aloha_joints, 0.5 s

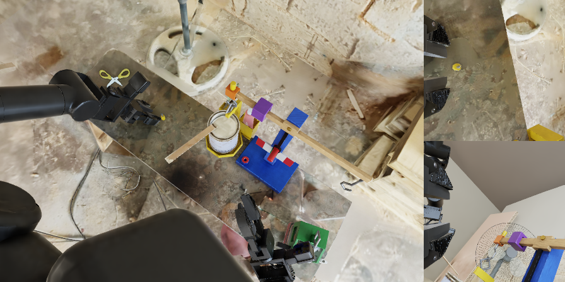R joints -4 -17 53 -57 -84 -21 80, 286 17 246, 37 77 52, 69 14 -71, 35. L joints 157 108 118 -83 70 17 -2, 392 458 87, 47 -13 -87, -26 -96 0, 28. Camera 148 18 995, 29 21 -93, 58 -81 0
[2.735, 1.880, 2.061, -1.452, 1.230, 0.301, -0.042, 0.34, -0.076, -0.301, 0.927, -0.996, -1.462, -0.361, 1.398, 0.42]

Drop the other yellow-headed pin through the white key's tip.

[2.725, 1.953, 2.062, -1.357, 1.205, 0.283, -0.065, 0.34, -0.076, -0.301, 0.927, -0.996, -1.462, -0.361, 1.398, 0.43]
